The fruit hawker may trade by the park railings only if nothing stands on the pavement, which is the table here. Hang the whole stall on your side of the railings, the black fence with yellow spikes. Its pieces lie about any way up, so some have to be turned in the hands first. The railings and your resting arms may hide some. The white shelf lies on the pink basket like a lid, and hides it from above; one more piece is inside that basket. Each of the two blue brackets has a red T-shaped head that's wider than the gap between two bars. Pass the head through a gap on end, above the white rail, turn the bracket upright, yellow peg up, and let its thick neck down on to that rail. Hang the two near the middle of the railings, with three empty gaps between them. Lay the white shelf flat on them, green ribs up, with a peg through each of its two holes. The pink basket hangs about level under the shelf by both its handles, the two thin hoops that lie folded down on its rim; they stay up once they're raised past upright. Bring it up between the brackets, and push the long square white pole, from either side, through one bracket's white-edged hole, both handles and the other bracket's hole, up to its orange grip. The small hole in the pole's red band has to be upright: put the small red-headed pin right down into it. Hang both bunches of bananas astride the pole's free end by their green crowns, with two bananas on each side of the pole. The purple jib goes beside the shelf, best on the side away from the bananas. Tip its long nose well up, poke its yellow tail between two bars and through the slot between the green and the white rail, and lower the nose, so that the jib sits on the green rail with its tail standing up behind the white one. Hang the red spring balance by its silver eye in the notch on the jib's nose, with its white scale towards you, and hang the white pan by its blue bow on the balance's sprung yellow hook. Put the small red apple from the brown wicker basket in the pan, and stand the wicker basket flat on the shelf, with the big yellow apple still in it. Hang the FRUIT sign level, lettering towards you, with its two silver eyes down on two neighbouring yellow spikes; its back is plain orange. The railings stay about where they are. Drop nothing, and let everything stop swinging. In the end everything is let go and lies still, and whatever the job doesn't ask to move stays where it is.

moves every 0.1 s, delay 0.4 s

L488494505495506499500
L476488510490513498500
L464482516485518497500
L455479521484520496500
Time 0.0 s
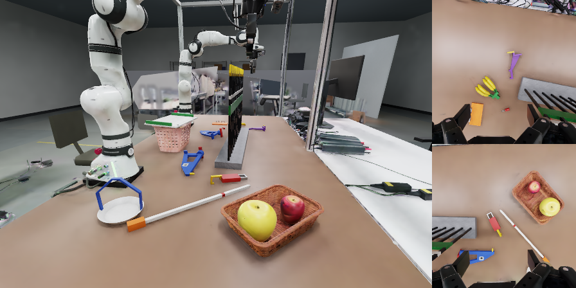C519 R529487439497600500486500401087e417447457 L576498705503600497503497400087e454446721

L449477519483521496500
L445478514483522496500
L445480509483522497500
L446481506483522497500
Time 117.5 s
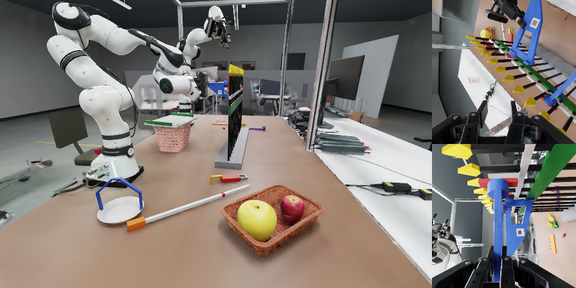C519 R486512563546499589500600501013e352456484 L518455606528571435471570565040e436445744

hold
hold
hold
hold
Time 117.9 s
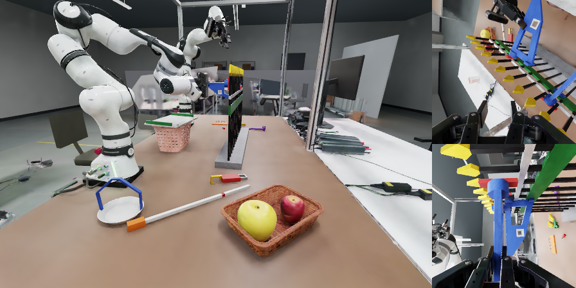C519 R487512563547499588500600501013e353455484 L518455606528571435471570565040e436445744

hold
hold
R504499498500501500490
R508499495
R512499494499501500490
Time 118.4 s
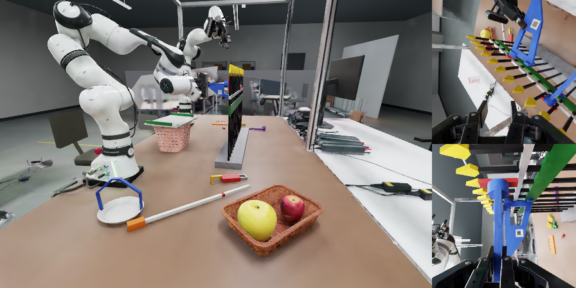C519 R487513563547500588500600500013e353455484 L518455606528571435471570565040e436445744

R516499493
R518500494
R518501496e522489499
R517502497e524488497
R516502498
R516503498
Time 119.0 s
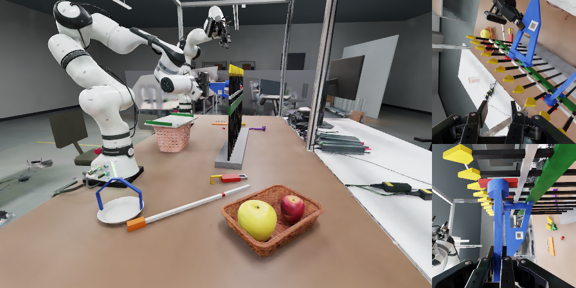C519 R489512561548501588501600499013e354455484 L518455606528571435471570565040e436445744

R515503498
R513502499
R509501500
R506501501
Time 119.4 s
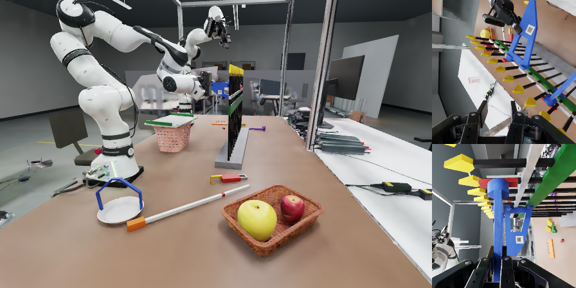C519 R493512560548501588500600499013e358453484 L518455606528571435471570565040e436445744

R504501501
R503501500
R503501500
R503501500
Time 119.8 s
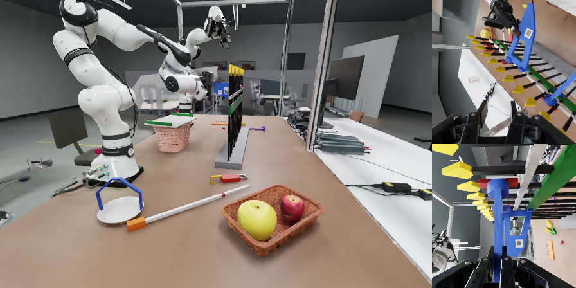C519 R495512560548501588500600499013e361452484 L518455606528571435471570565040e436445744

R502501501
hold
R499500502
R498500502
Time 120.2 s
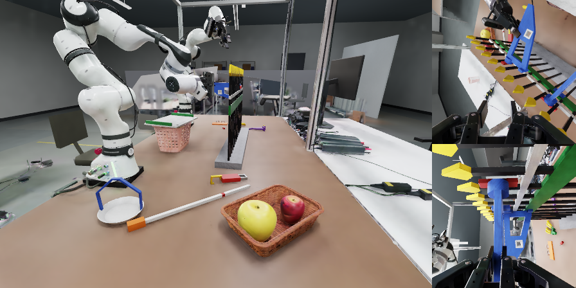C519 R496512560548501587500600499013e362451484 L518455606528571435471570565040e436445744

R498500502
R498500501
hold
hold
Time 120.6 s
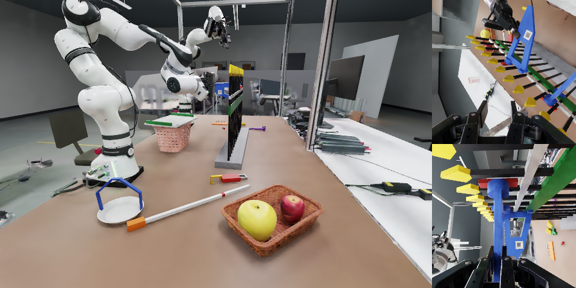C519 R496512560548500588500600500013e363451484 L518455606528571435471570565040e436445744

hold
hold
R502498499
R504498498
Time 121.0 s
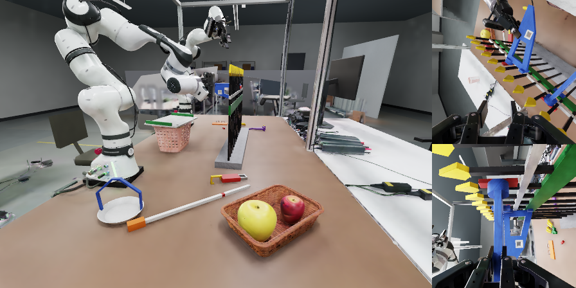C519 R496513560548500588500600500013e363451484 L518455606528571435472571565040e436445744

R506498498
R508499498
R507500499
R508501500
R509501500
R508501500
R506502500
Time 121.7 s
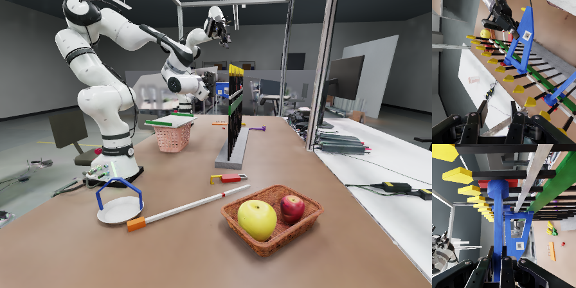C519 R498512559548500588501600499013e364450484 L518455606528571435472570565040e436445744

R504502501
R502502501
R502502501
R501502501
